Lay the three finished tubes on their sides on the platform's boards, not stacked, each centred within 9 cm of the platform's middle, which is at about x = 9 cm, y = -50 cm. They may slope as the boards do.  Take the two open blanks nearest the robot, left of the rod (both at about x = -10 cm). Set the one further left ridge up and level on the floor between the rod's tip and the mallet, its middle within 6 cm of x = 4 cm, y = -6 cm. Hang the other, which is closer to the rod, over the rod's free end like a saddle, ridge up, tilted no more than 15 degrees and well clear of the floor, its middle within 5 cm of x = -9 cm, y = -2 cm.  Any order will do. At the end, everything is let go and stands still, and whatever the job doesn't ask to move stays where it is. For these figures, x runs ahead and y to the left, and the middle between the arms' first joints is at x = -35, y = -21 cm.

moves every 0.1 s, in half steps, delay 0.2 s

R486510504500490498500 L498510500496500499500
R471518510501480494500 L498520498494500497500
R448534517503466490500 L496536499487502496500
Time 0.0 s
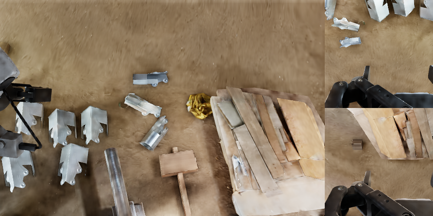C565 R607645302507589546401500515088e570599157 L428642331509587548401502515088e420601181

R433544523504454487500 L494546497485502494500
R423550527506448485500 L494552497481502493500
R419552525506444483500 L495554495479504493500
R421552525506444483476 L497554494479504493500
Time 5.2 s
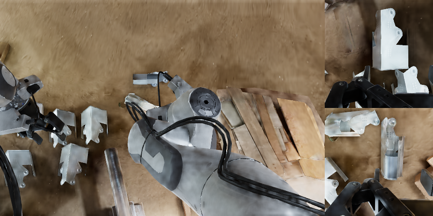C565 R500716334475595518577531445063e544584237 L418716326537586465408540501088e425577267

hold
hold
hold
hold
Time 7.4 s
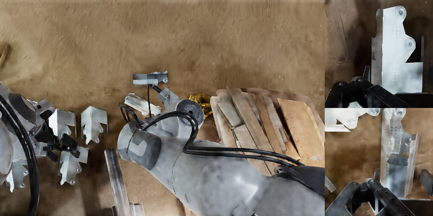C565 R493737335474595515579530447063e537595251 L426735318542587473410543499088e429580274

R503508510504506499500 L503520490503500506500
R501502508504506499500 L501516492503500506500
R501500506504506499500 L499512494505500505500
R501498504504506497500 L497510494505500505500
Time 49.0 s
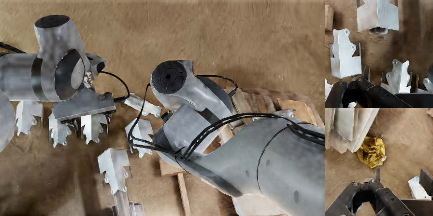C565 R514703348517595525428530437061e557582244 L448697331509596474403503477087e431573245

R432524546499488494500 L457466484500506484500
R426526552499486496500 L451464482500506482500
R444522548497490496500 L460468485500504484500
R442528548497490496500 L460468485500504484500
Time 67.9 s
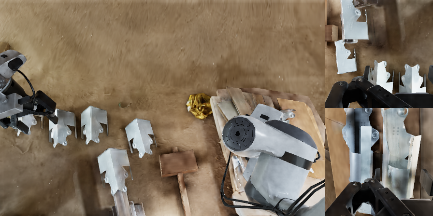C565 R579708321549585521416552486062e584574226 L423683324534591476406531483087e426574233

R478342529
R496366531
R506392527494498503500
R508436513492498501500
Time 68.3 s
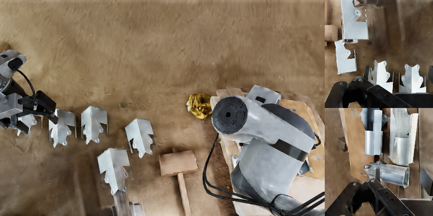C565 R574685327549584523416552488062e589574219 L423683324534591476406531483087e426574233

R506468499492498499500
R503488492492498499500
R501496490492498501500
R501496490492498501500
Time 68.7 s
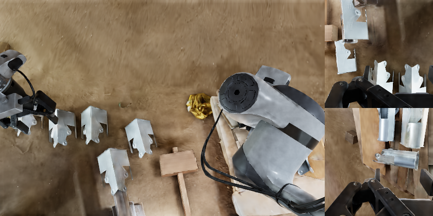C565 R574679329549584523416552488062e591574216 L423683324534591476406531483087e426574233

R501496490492498501500
R501494494
R501494496
R500496498
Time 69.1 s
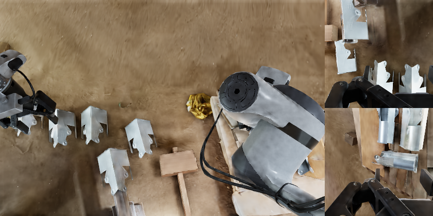C565 R574679328549585521416552486062e591574216 L423683324534591476406531483087e426574233

R500498498
hold
hold
hold
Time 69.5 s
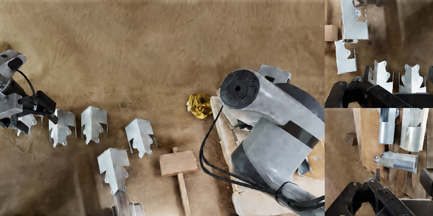C565 R574679328548585520416552485062e592574216 L423683324534591476406531483087e426574233

hold
hold
hold
hold
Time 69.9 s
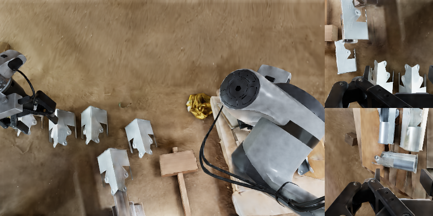C565 R574679328548585520416552485062e592574216 L423683324534591476406531483087e426574233

hold
hold
hold
hold
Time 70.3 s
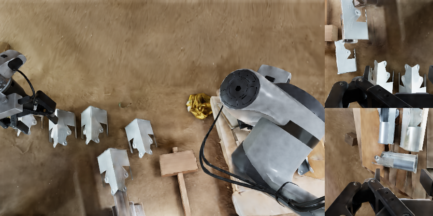C565 R574679328548585520416552485062e592574216 L423683324534591476406531483087e426574233

hold
hold
hold
hold
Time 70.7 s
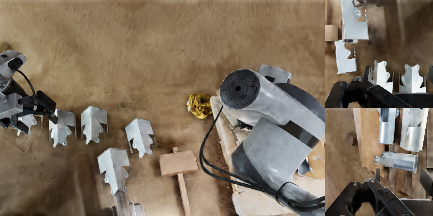C565 R574679328548585520416552485062e592574216 L423683324534591476406531483087e426574233

done
